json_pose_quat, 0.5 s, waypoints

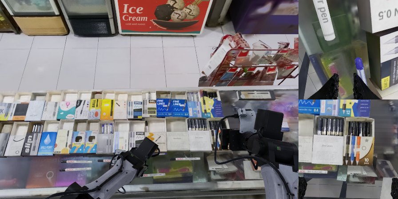R 272 -271 225, 47 2 -88, 0 -100 -2, 94. L 243 76 23, 30 -2 -95, 93 -22 29, 19. Camera 40 48 934, 48 -3 -88, -4 -100 1
{"right": {"position": [0.272, -0.271, 0.225], "rotation": [0.011, -0.970, 0.002, -0.245], "gripper": 0.094}, "left": {"position": [0.243, 0.076, 0.023], "rotation": [0.101, 0.774, 0.616, 0.111], "gripper": 0.019}}

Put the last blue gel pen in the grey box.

{"right": {"rotation": [0.011, -0.970, 0.002, -0.244]}, "left": {"position": [0.254, 0.070, 0.030], "rotation": [0.132, 0.763, 0.621, 0.123]}}
